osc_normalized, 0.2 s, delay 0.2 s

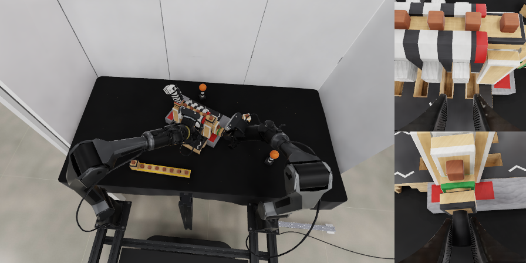R 308 -157 87, 33 55 -76, 85 -52 -1, 17. L 304 -9 129, 55 -28 -79, -46 -89 0, 25. Camera -158 -24 922, 50 0 -87, 3 -100 2

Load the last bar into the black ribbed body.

[0.000, 0.001, -0.002, 0.000, 0.000, 0.000, 1.00, 0.002, 0.001, 0.000, 0.000, 0.000, 0.000, 0.53]
